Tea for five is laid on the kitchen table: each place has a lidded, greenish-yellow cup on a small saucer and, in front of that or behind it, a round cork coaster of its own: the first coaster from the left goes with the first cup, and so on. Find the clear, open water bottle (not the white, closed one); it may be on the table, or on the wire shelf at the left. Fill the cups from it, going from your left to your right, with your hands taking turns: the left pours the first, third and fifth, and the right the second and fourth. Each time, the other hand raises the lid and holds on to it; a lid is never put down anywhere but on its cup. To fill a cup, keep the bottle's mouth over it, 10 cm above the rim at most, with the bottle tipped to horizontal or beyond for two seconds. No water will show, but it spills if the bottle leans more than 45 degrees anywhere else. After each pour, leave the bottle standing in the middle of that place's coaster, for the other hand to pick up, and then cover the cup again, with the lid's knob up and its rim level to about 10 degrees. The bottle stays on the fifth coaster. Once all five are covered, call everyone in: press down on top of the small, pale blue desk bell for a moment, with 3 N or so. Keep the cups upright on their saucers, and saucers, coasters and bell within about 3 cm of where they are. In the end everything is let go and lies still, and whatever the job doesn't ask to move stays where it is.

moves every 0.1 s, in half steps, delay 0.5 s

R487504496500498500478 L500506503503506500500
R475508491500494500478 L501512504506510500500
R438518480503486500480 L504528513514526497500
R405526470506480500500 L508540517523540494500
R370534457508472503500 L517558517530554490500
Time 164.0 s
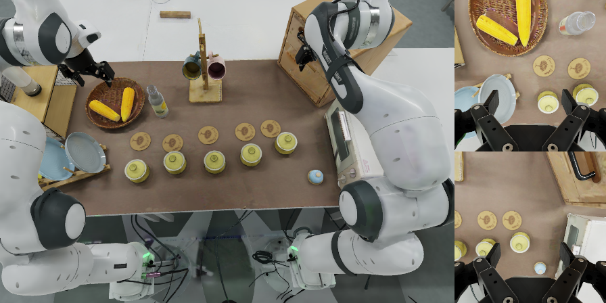C568 R573670396498600508599501513087e584627274 L390675385495600501600505497087e398628266

R352540444510466501500 L524568516535562485500
R342542437511462503500 L530578513538562482500
R342546434513460504500 L534582511540560477500
R345548434514458506500 L540584511541556476500
R347548437514458509500 L544584513540552475500
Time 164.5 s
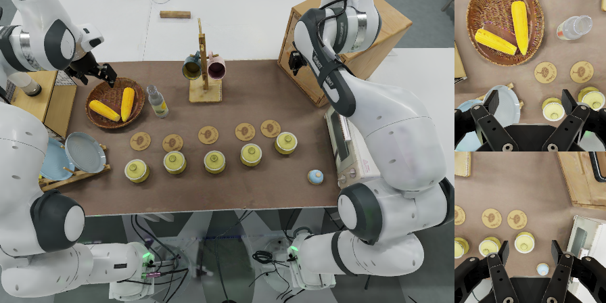C568 R563674394498600508598501519066e582627273 L390679389496600508599505485087e398628265

R349548436516458510500 L547580513538548473500
R350548437514458511500 L548576514537544472500
R350548435516460513500 L547570519535540470500
R350548435517460514500 L547570524534536472500
R350548435517460514500 L544568530530532473500
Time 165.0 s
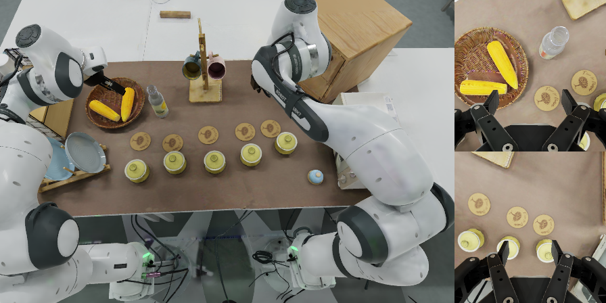C568 R531682385494599512590500543066e579626266 L397695396516594529586501449087e397626258

R353548435516462516500 L541566533527528476500
R353548435516462516500 L532552530520520483500
R350550437516464518500 L527540527516514487500
R346554439513464518500 L518520518510508493500
R343556442513464518500 L511502514507504496500
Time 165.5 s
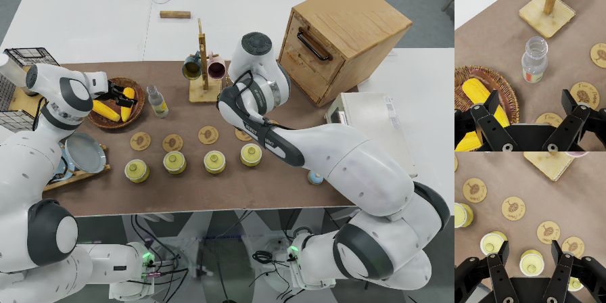C568 R499693374484597518576500565066e576625262 L406709399544581539569498428087e396627259

R342556443511466520500 L506492511
R339556443510466521500 L504488510
R339556443508466520500 L504490510
R338556444508466520500 L504490510
R335556444507468521500 L504492507
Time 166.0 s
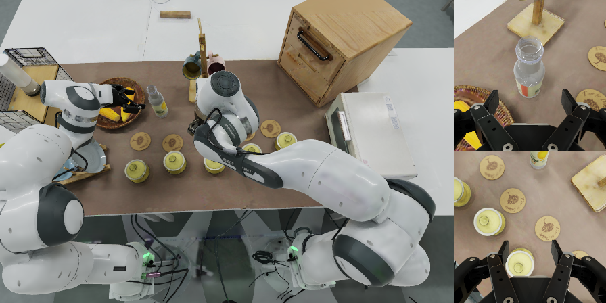C568 R470702360471593521558500581066e572626262 L411720402555572541561499420087e396628267

R330556449507468521500 L503496506
R330558451507468521500 L501498504
R328562454507468521500
R345562463507472518500
R361560471506476517500
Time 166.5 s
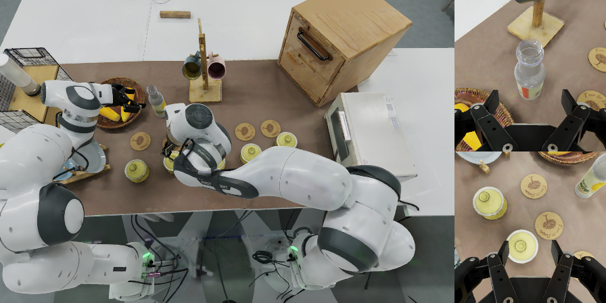C568 R441714346456588519540500592066e563630270 L411719403556571542560500420087e396628267

R398558488504484513500
R428554501504490510500
R455546511504494507500
R472540514504496504500
R480522514504498504500
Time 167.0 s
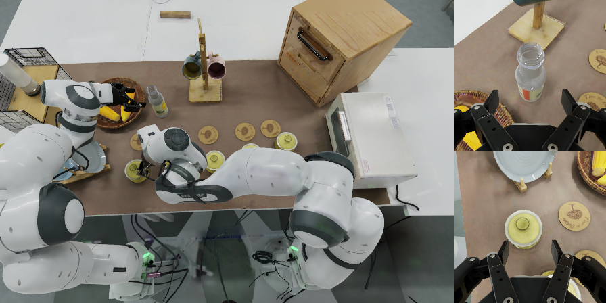C568 R414727333444582512522501598066e550638281 L411718403556571543560500420087e396628267

R483506514504498504500
R484494513504498504500
R486490511506498503500
R486490511506498503500
R487492510506498503500
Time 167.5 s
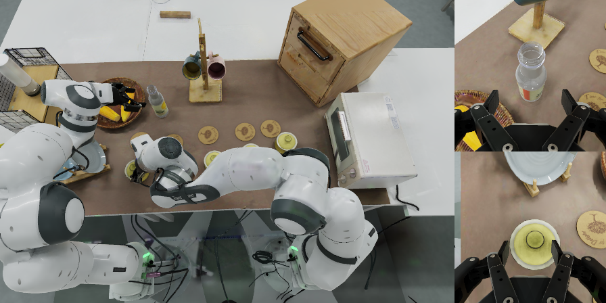C568 R405739331441580508517502599066e542646287 L411718404556571543560500420087e396628268

R490494510
R493498507
R496502504
hold
hold
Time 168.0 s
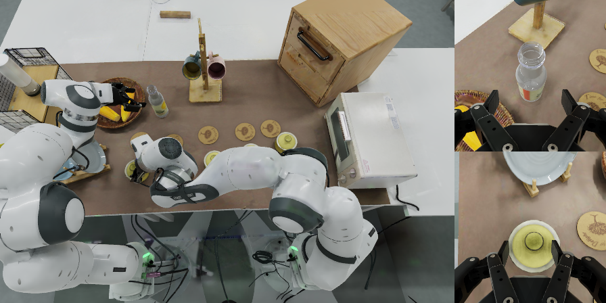C568 R404739331440580509516501599066e542647288 L411718404556571543560500420087e396628268

hold
hold
hold
R501498501500500500460 L507508501
R500498503500500500460 L513516507
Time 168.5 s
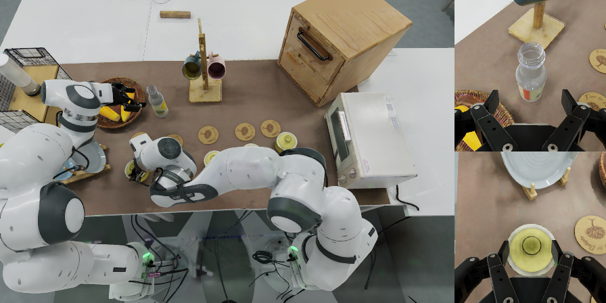C568 R403739332440579510516500599066e541648288 L411718404556571543560500420087e396628268

R499498504500500500460 L528542520
R500500503500500500460 L544564533
R499500501499500499468 L551580543
R500502500499500499472 L551586551
R500502500499500499472 L539576548
R500502500499500499472 L530562544501498504500
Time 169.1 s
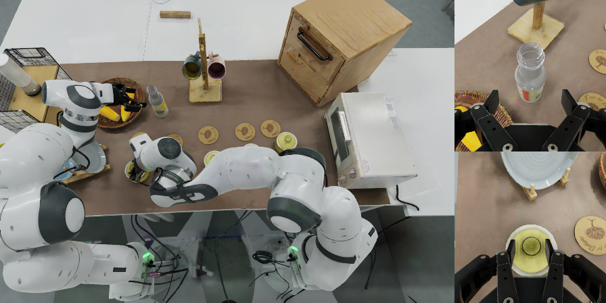C568 R403739333439579510516500599040e541648288 L412719404557570542560500420087e397629269

R500490500 L520546537503496506500
R500480500 L514534531503496506500
R504464496 L507520524504496504500
R509452492 L503512517504496504500
R531442472 L499506513504496504500
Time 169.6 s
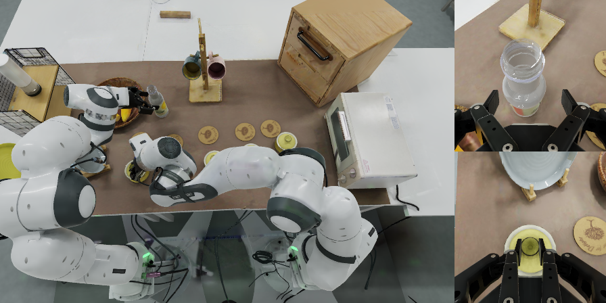C568 R402738333439579510516500599028e541648288 L422732408559570540559498419087e399632278

R552436453497498497490 L497504511503496506500
R586432428496496496490 L497504508501496504500
R619432407497494494490 L497504508501496504500
R642438399499494493490 L497504506501496504460
R656444396500494492490 L499504504500498503460
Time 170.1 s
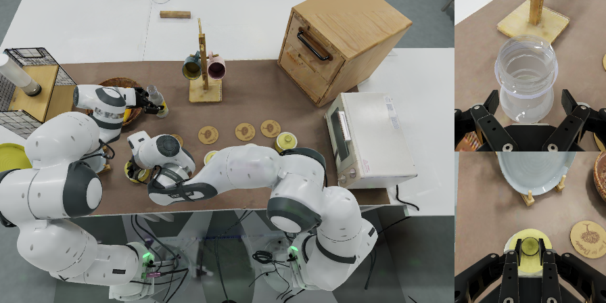C568 R401735334438578511516499599028e542647287 L425737412559570541559498419087e400635283

R649462409503496489490 L499502501500498500460
R637480423504496487490 L497502500500500500460
R612498445504500487490 L497502500499500499460
R591506463504500490490 L497500500499500499460
R567512479503502492490 L497492500499500499460
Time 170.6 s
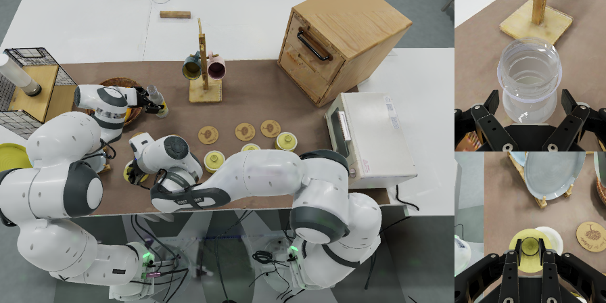C568 R409721323435576506512502599028e552638280 L425737413557571542560500420079e401635284

R551514489501502493490 L499484499
R541514493501502493490 L501466499
R534514494500502494490 L503448497
R531512494500502494490 L504444493
R530512493 L504446487
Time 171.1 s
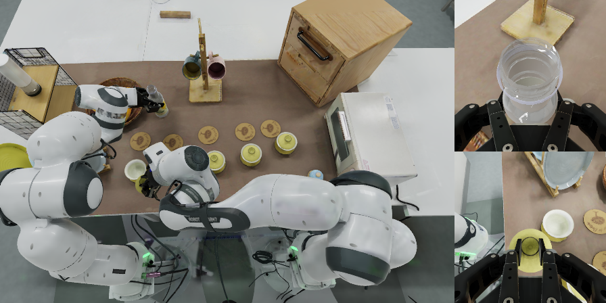C568 R424714311436577505509501600028e563628264 L424737413556571542560500420062e401635284

R525508494 L504460484
R518504496 L504472482
R511500497 L506482480
R504500499 L506486480
L506486480
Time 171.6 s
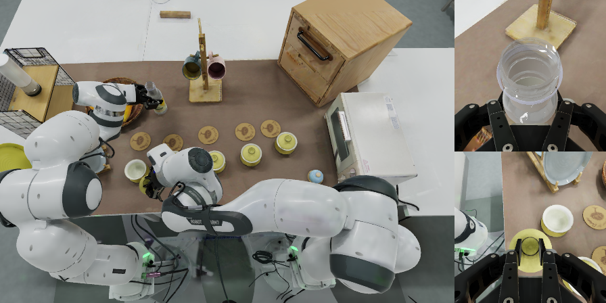C568 R427715311437578506509500600028e565627261 L424733415556570544561501421062e400634283

L506486480
R496500501 L503486483
R496500501 L500490486
R494500500 L499496490
R494500500 L497502492
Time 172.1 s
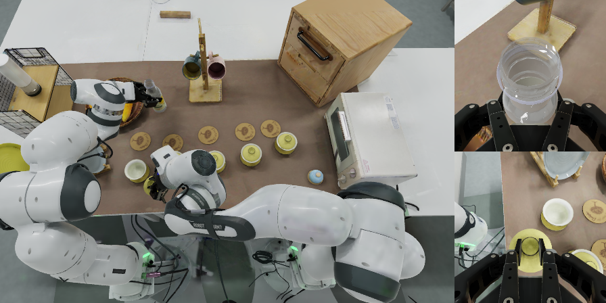C568 R430716310439579507510499599028e566627258 L424730415556570544561502421062e400634282

R494500500 L497504494
R494500500 L499504496
R494500500
R494500500
R494500500
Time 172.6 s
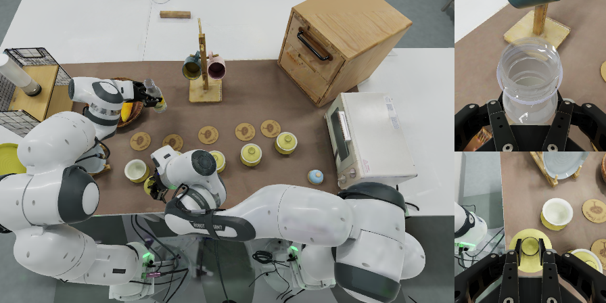C568 R430716310439579507510499599028e566627258 L425728414557570542560500420062e400633280

R494500500
R494500500
R494498500
R494498500
hold
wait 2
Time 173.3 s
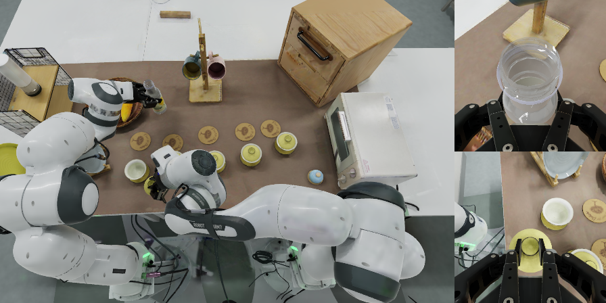C568 R430716310439579506510500599028e566627258 L424729413557571542560499420062e400633280

hold
hold
L494498489500500503490
L490496476499502504490
L476488439496504510490
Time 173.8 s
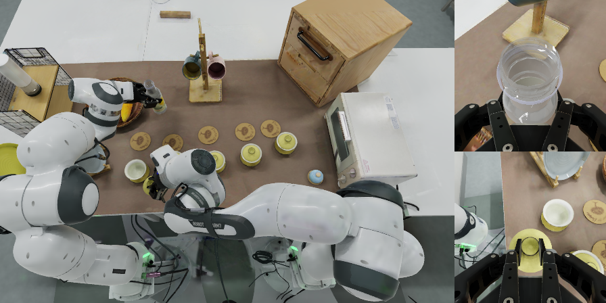C568 R429716310439579506510500599028e566627259 L424729413557571542560499420062e400632279

L464478407491506514490
L449460370486510517490
L442444346483514517490
L437434332483518517490
L431430326482518516490
L431436323483520514490
L431442323483522511490
L435458322484522510490
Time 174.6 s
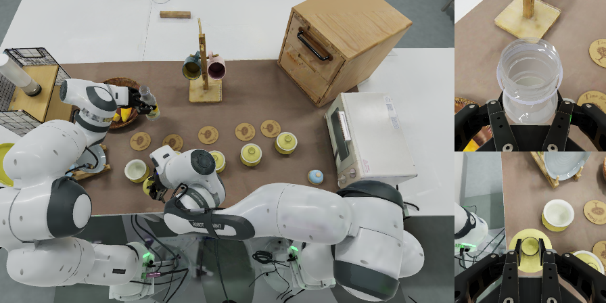C568 R429716310439579506510500600028e566627259 L418727401552577535555501417062e398629270

L437472323486524508490
L443494323487524507490
L447512324487528507490
L455538330489528508490
L462558340489526508490
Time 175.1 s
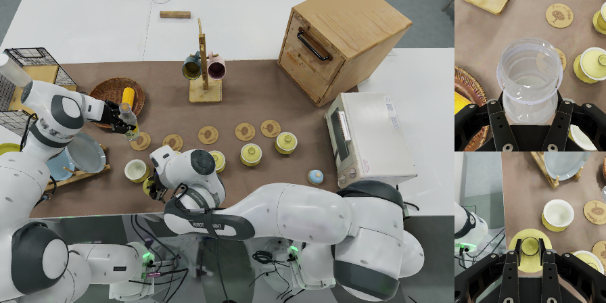C568 R429716310439579506510500600028e566627259 L405715370548586518542496409062e395626245

L473570374487520513490
L482574405486516517490
L489574446480512528490
L492576475476508538490
L489572497474504545490
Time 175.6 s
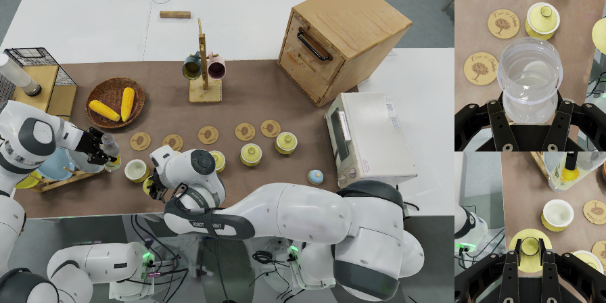C568 R429716310439579506510500600028e566627259 L394717337545589500528486405062e394628225

L486570508474502548490
L480554511473500547490
L475540511473500547490
L472516511472498548490
L469496514469500551490
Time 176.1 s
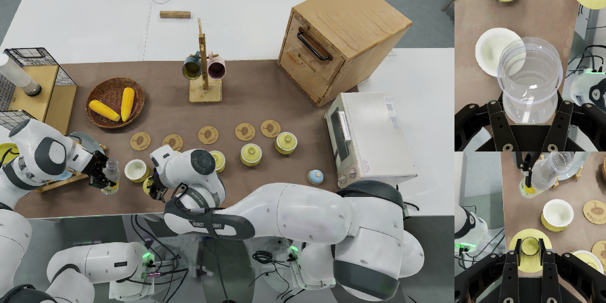C568 R429716310439579506510500600028e566627259 L391731319533593485523477405062e396630219

L469472508462500558490
L469456506456500564490
L475444508453500566490
L480438514450498569490
L490438521453498564490
